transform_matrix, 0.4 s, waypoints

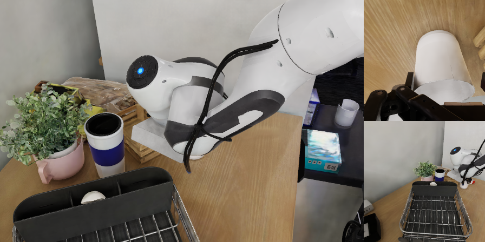R 638 -228 63, -16 -50 -85, 94 -33 1, 88. Camera 477 502 736, 19 -74 -64, -97 -25 0
matrix: 0.285 0.944 -0.164 0.638 0.801 -0.329 -0.500 -0.228 -0.526 0.011 -0.850 0.063; gripper: 0.088

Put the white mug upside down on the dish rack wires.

matrix: 0.288 0.941 -0.175 0.628 0.802 -0.337 -0.493 -0.229 -0.523 0.002 -0.852 0.052; gripper: 0.083
